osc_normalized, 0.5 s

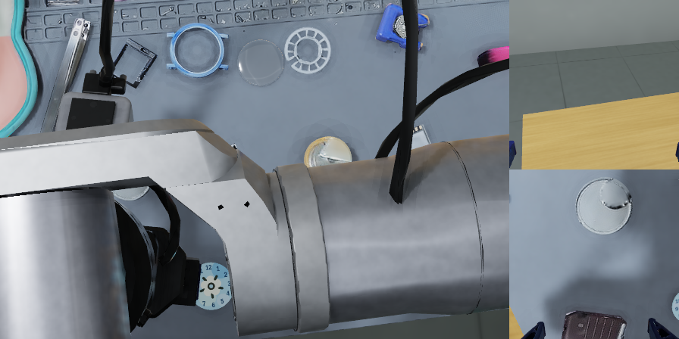R 249 65 49, 0 0 -100, -8 -100 0, 66. L 538 228 214, 95 -12 -29, -12 -99 4, 103. Camera 310 8 703, 1 -8 -100, 1 -100 8

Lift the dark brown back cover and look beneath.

[-0.139, 0.023, 0.006, 0.001, 0.002, -0.165, -0.28, 0.000, 0.000, 0.000, 0.000, 0.000, 0.000, -1.00]
